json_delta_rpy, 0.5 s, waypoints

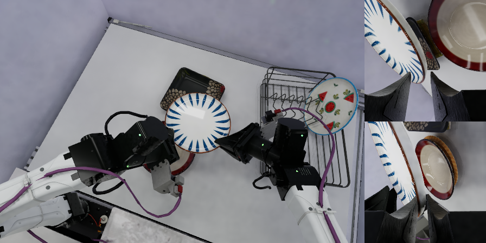R 337 -61 161, 32 76 -57, -27 -50 -82, 11. L 294 88 187, 42 -42 -80, -57 56 -60, 29. Camera 155 -5 774, 31 11 -94, 33 -94 0

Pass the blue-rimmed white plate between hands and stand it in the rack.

{"right": {"position": {"x": 17.5, "y": -4.5, "z": 15.0}, "rotation": {"roll": -2.3, "pitch": -5.3, "yaw": 0.0}, "grip": 0.00}, "left": {"position": {"x": -34.0, "y": 30.5, "z": 16.0}, "rotation": {"roll": -1.5, "pitch": 3.7, "yaw": 2.9}, "grip": 0.33}}
